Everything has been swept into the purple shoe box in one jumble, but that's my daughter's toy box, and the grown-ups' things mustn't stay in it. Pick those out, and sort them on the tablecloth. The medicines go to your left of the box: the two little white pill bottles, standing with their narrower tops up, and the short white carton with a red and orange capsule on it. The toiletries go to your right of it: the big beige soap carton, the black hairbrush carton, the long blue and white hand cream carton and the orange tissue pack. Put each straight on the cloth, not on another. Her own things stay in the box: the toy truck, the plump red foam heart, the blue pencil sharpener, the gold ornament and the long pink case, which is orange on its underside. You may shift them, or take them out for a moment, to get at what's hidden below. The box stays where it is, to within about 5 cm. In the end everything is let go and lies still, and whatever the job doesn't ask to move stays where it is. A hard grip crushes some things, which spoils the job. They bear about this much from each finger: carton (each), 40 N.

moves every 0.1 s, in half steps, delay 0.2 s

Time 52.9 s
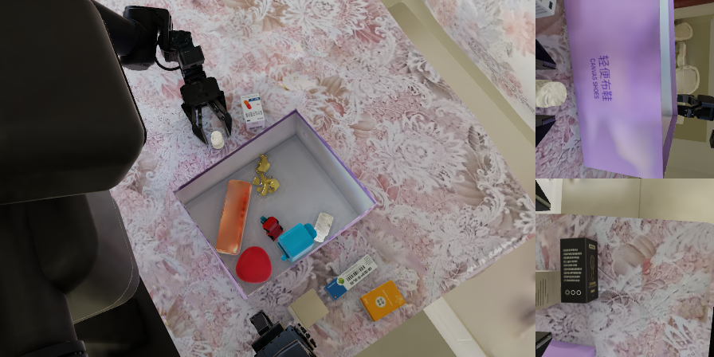C570 R505714250508599509441498580102e502617173 L472728355536531412407500462044e404650387

L491396510543514493500
L517388478547518491500
L540396445547518491500
L560410418547518488500
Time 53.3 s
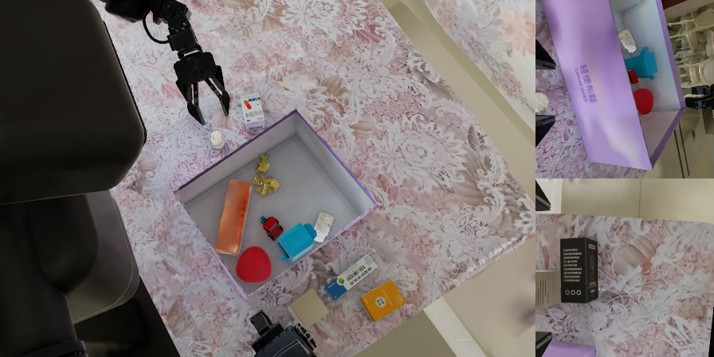C570 R505714250508599509441498580102e502617173 L472711358531555423405514472044e395629402

L572424411549518488500
L579440401548518486500e532574481
L586446394543518486500e562628458
L588462388541516486500
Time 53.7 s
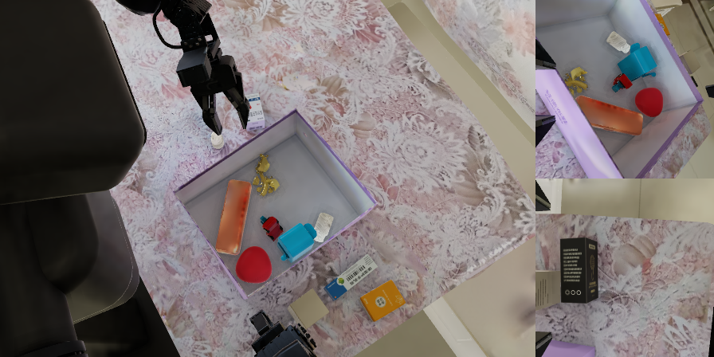C570 R505714250508599509441498580102e502617173 L485698343527580446404527493044e400624403

L588474384542516488500
L584496383543518490500
L583514387544520489500
L571540413542518492500
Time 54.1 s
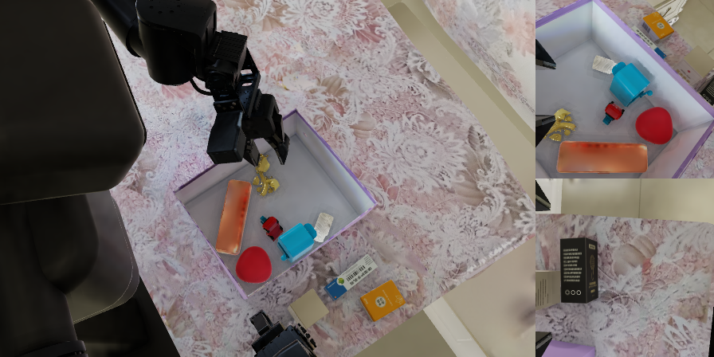C570 R505714250508599509441498580102e502617173 L503694323530592473407534512044e422647390

L557556430539514495500e598528412
L537562463531510497500e556520434
L518562476521508497500
L508536496513504499500
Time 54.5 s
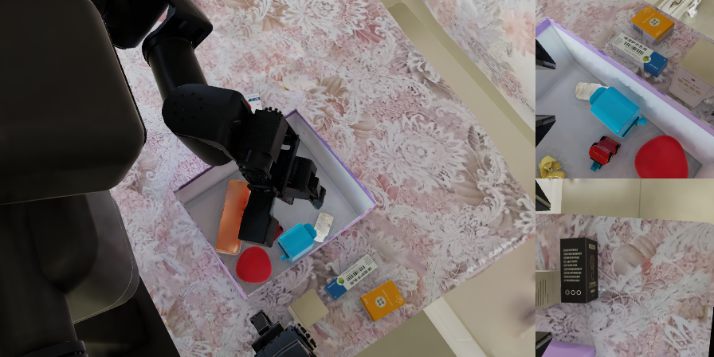C570 R505714250508599509441498580102e502617173 L516703309534594495411533531044e444654376

L499514494
hold
hold
hold
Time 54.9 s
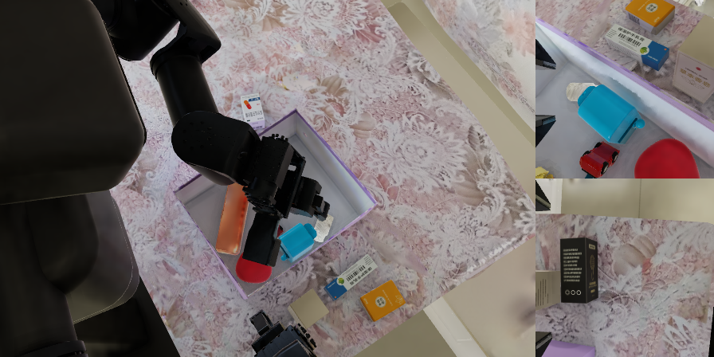C570 R505714250508599509441498580102e502617173 L517707309534594500412533534044e446655371

L507526500
L516550501
L522574503502498504500
L525586502504498505500
L522580503
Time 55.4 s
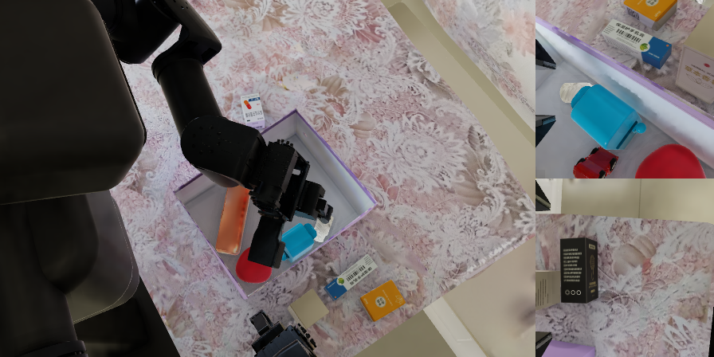C570 R505714250508599509441498580102e502617173 L521716309534594500412532535044e447656369

L519570503
L513550502
L509536501
L504520501
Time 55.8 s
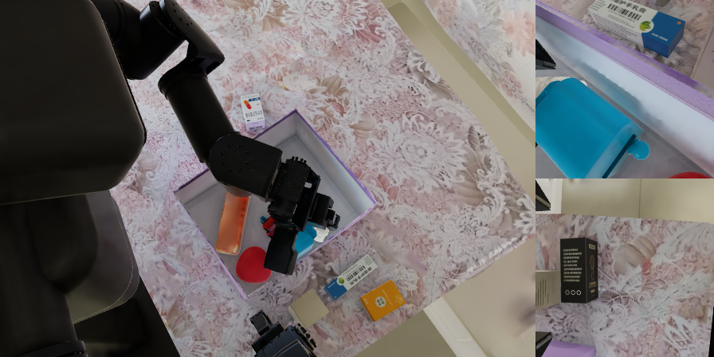C570 R505714250508599509441498580102e502617173 L525730309533594502411530535044e448658364

L500508500
L498502499500500500460
L498500499500500500460
L498502499500500500468
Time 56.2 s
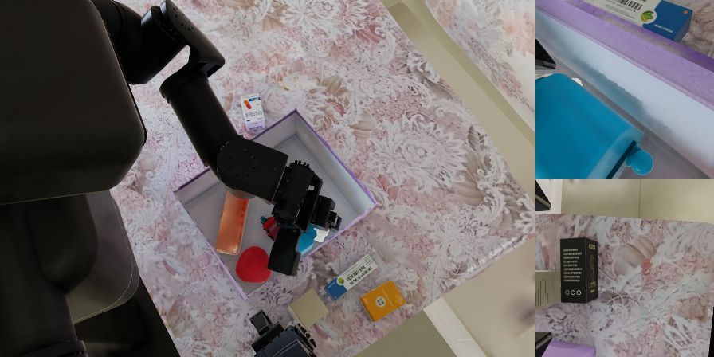C570 R505714250508599509441498580102e502617173 L526732309533594502411530535032e448659362

L498502499500500500471
L498500499500500500471
L498500499500500500471
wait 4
L501482513
L504464527
L499432531489496502490
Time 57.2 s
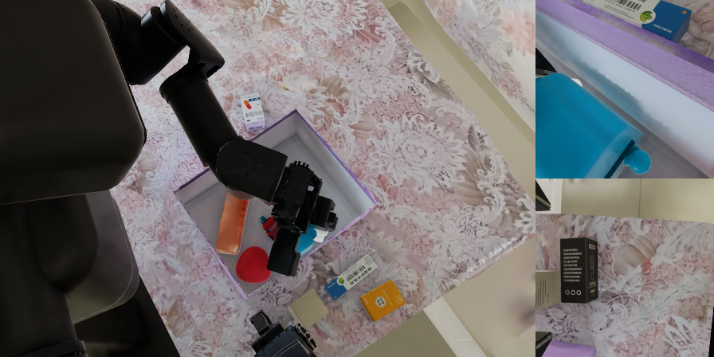C570 R505714250508599509441498580102e502617173 L525731309532595501411530535029e448658364

L489406524478494504490
L463398530462490506490
L441400540449486507490
L422414551446484509490
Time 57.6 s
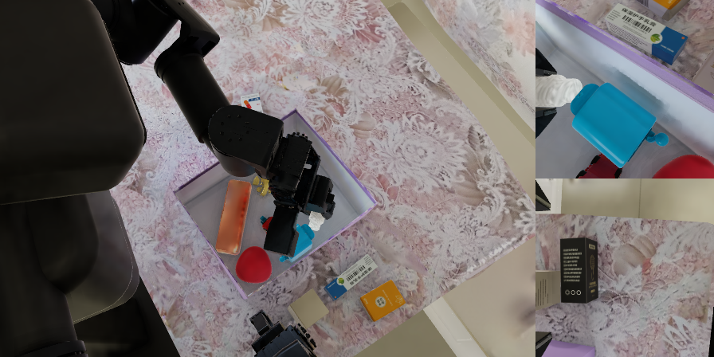C570 R505714250508599509441498580102e502617173 L520715313528595487409530527029e440655375

L411424553447484510490
L402438559447484510490
L400450563448484509490e350434561
L395466569452484511490e357412551
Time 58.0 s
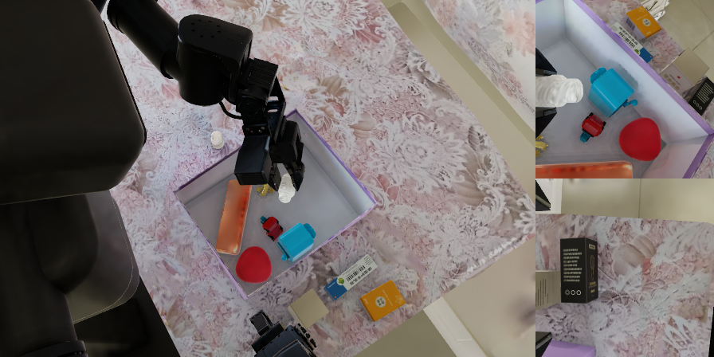C570 R505714250508599509441498580102e502617173 L502699321523584451404529504030e417646391

L389480568449484514490
L387502571449484514490
L384518571451484515490
L386546565452486518490
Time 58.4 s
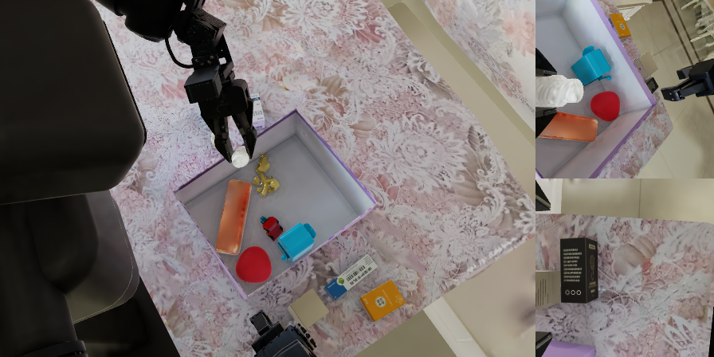C570 R505714250508599509441498580102e502617173 L481692333525559423403520484030e394631400

L392566560450486517490
L412594544461488515490
L430612535476490510490
L464602521488494504490
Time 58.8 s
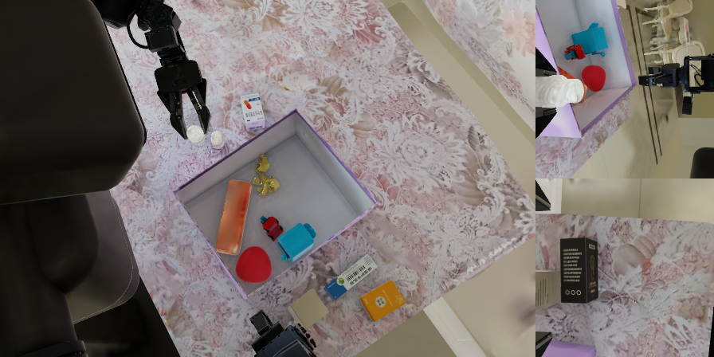C570 R505714250508599509441498580102e502617173 L460703344526533409404503473030e387630397

L485596514e515592431
L503574507e522574442
L510558507
L512528508
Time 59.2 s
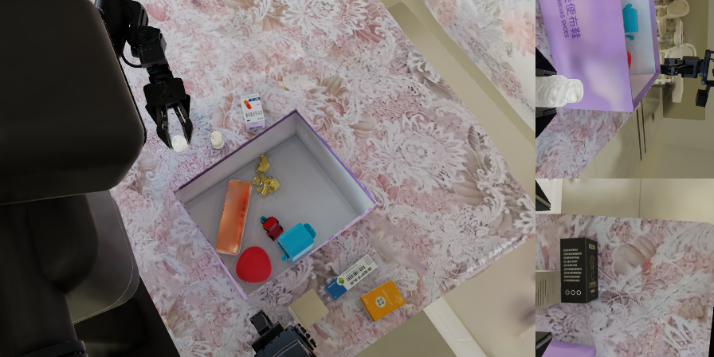C570 R505714250508599509441498580102e502617173 L453722346527528408404499471030e387647386

L508508506
L505500503
hold
L504498501
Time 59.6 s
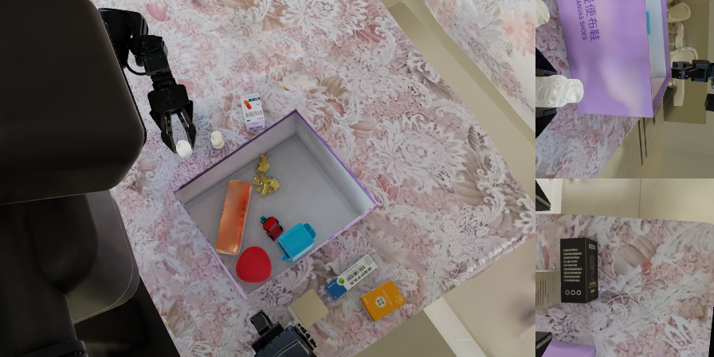C570 R505714250508599509441498580102e502617173 L454726347528529408405499470030e390652382

hold
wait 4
L499510502
L499520502
L501520498
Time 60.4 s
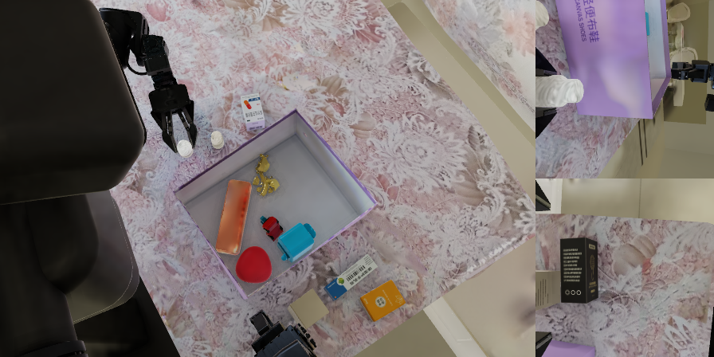C570 R505714250508599509441498580102e502617173 L454726347528529408404500471030e391653381

L503516499
L500510500500498500520
L501504498500498500520
L501502498500500500517
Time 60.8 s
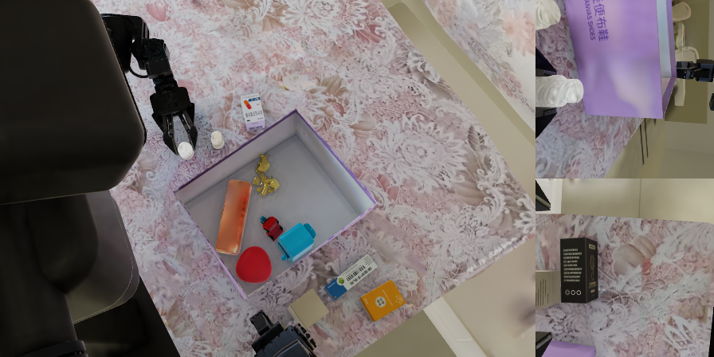C570 R505714250508599509441498580102e502617173 L454730347528529409405500470031e393655379

L500502500500500500505
hold
hold
hold
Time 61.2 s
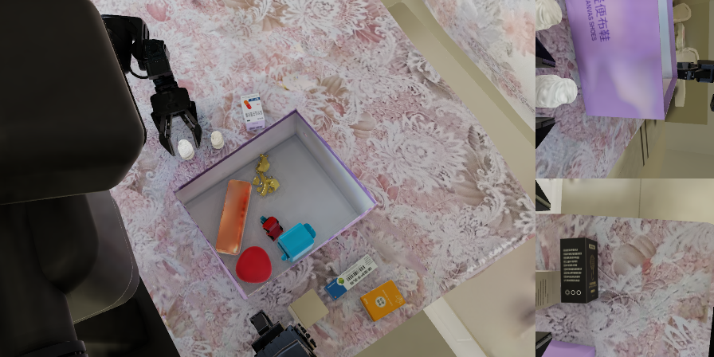C570 R505714250508599509441498580102e502617173 L454730347529529409405500470048e393654380

L497478508
L494456515
L488436528
L485426529
L488434525
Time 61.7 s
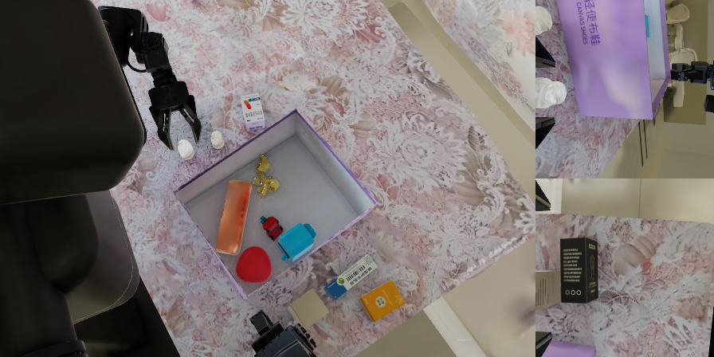C570 R505714250508599509441498580102e502617173 L454722350529528409405500470048e389649384

L488448521
L491472510
L495492504e491494499
Le493504493
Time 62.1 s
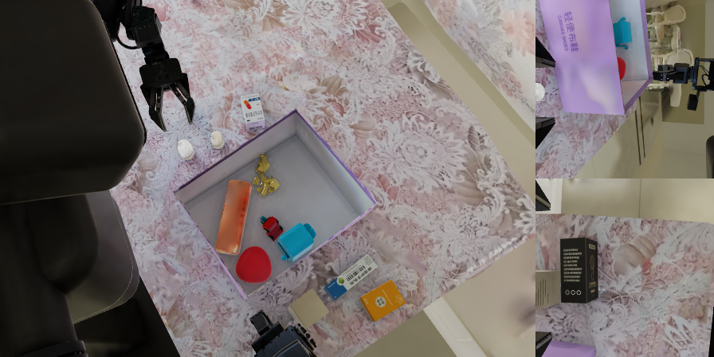C570 R505714250508599509441498580102e502617173 L452711354529529409405500470048e384640391

hold
hold
hold
hold
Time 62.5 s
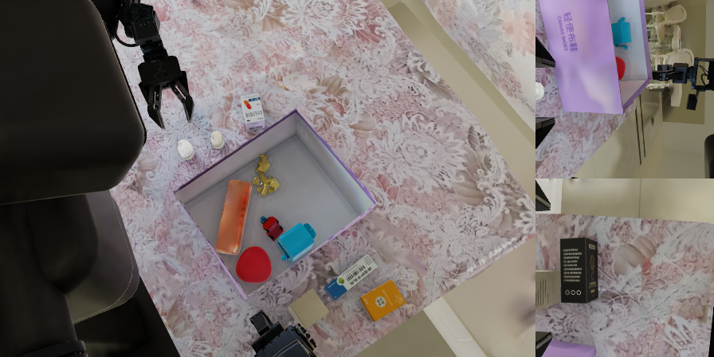C570 R505714250508599509441498580102e502617173 L452711354529529409405500470048e384639391

hold
hold
hold
hold
